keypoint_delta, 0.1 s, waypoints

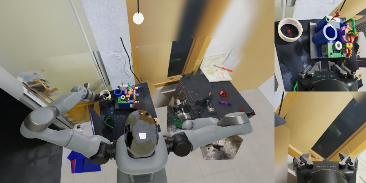R 351 1126 656, -5 16 99, 73 -67 15, 87. L -264 1052 590, 48 84 27, 87 -49 -3, 24. Camera 1247, -2 84 54, 100 2 0

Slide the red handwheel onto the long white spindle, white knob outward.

R525501507516496506518510494 L500500500504497500496502500
